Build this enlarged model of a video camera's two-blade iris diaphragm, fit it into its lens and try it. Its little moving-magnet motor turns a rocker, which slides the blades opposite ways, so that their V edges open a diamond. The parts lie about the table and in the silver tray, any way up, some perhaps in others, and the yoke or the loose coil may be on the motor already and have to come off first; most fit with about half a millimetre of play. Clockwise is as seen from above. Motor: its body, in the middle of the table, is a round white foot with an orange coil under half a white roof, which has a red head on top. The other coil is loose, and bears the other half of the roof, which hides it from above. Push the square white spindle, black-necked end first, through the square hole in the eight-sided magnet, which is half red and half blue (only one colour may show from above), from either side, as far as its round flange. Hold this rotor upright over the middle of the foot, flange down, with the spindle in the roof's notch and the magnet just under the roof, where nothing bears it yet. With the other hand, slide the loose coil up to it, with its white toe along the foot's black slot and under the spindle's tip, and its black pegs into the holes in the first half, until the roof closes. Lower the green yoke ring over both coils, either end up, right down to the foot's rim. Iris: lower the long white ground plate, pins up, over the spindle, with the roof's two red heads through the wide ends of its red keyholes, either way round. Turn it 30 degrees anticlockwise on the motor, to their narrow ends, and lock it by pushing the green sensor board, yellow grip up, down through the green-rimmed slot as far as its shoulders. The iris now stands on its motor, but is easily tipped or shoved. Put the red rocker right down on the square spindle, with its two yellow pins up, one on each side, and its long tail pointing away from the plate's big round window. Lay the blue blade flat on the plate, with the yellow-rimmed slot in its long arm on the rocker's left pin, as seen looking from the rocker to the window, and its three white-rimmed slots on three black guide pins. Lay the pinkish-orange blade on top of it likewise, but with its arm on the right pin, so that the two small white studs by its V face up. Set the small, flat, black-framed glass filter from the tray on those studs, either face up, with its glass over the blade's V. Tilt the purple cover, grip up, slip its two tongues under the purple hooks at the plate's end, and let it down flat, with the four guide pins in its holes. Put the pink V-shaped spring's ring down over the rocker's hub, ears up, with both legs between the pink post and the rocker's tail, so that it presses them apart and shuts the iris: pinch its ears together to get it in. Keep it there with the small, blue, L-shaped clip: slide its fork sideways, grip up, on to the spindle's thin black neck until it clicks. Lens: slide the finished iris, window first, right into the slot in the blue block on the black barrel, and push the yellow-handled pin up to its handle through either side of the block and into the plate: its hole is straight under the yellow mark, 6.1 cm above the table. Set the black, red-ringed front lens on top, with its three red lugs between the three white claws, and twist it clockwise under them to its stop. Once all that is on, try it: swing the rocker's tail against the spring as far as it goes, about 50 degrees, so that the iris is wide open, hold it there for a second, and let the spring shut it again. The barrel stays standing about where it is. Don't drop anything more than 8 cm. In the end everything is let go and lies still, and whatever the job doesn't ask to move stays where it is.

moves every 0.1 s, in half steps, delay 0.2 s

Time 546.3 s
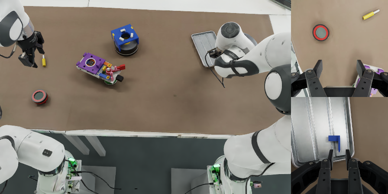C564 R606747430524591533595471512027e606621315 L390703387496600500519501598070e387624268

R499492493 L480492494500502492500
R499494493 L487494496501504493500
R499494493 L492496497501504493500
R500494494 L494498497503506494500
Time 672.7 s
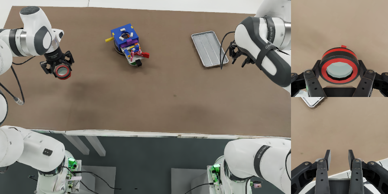C564 R603701386500600500592500460038e606621267 L406738394507599486585501553073e397618296

L572484561496470496490
L575484564494466494490
L583480570496462493490
L571484560496470493490
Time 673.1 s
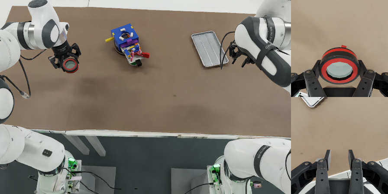C564 R603701386500600500592500460038e606621267 L415735402509599489577500564073e399618301

L572486561494470494490
L578486564494466494490
L585482571496462493490
L573486560496470493490
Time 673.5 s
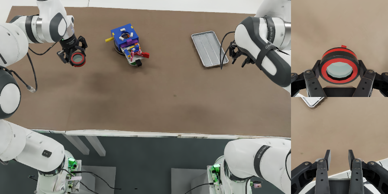C564 R603701386500600500592500460038e606621267 L423732409511599491567499574073e402619306

L575488561496470493490
L578488564494466491490
L586484570494462491490
L573488560494470491490
